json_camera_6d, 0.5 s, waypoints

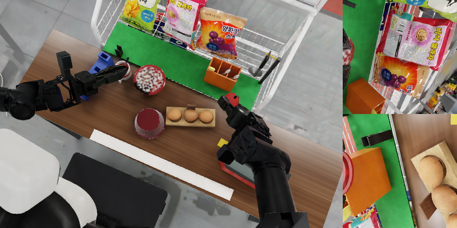R 201 -44 1106, -10 -46 88, -86 -41 -31, 57. L -167 -157 1137, 79 -40 46, 61 42 -67, 18. Camera 1249, 0 -24 -97
{"right": {"position": [0.201, -0.044, 1.106], "rotation": [-0.504, 0.786, 0.359, -0.859, -0.409, -0.309], "gripper": 0.057}, "left": {"position": [-0.167, -0.157, 1.137], "rotation": [-0.073, -0.813, -0.577, 0.609, 0.422, -0.671], "gripper": 0.018}}

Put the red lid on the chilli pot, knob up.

{"right": {"position": [0.140, -0.066, 1.075], "rotation": [-0.631, 0.671, 0.390, -0.740, -0.368, -0.563], "gripper": 0.046}, "left": {"position": [-0.156, -0.138, 1.128], "rotation": [-0.210, -0.878, -0.431, 0.424, 0.315, -0.849], "gripper": 0.032}}
